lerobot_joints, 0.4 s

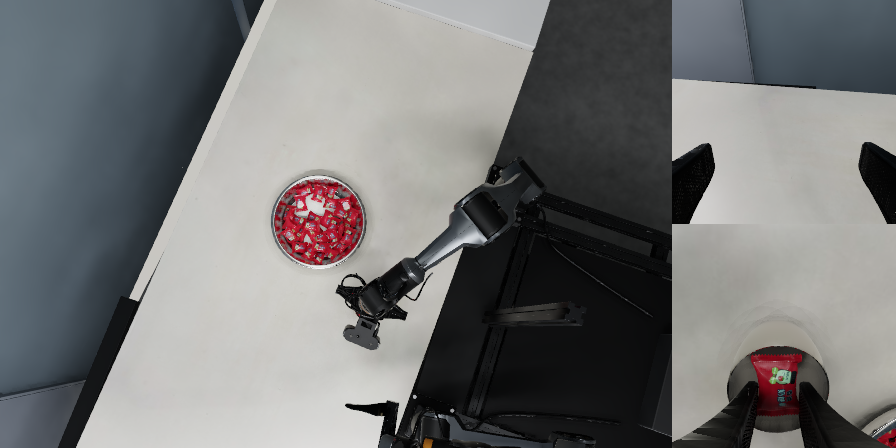R joints 59 124 -97 2 65 -33, 224 83 83, 1 1 -100, 100 -2 1, 28. L joints 17 24 -45 -3 46 3, 190 335 339, 92 12 -37, 13 -99 -1, 100. Camera 282 164 1463, 6 -16 -98, -93 -35 0
{"right_j1.pos": 58.5, "right_j2.pos": 123.7, "right_j3.pos": -96.9, "right_j4.pos": 1.8, "right_j5.pos": 65.5, "right_j6.pos": -32.6, "right_grip.pos": 28, "left_j1.pos": 17.4, "left_j2.pos": 24.4, "left_j3.pos": -44.5, "left_j4.pos": -2.6, "left_j5.pos": 45.9, "left_j6.pos": 2.8, "left_grip.pos": 100}

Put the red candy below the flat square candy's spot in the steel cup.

{"right_j1.pos": 58.6, "right_j2.pos": 125.2, "right_j3.pos": -97.9, "right_j4.pos": 1.8, "right_j5.pos": 66.0, "right_j6.pos": -32.6, "right_grip.pos": 42, "left_j1.pos": 17.4, "left_j2.pos": 24.4, "left_j3.pos": -44.5, "left_j4.pos": -2.6, "left_j5.pos": 45.9, "left_j6.pos": 2.8, "left_grip.pos": 100}
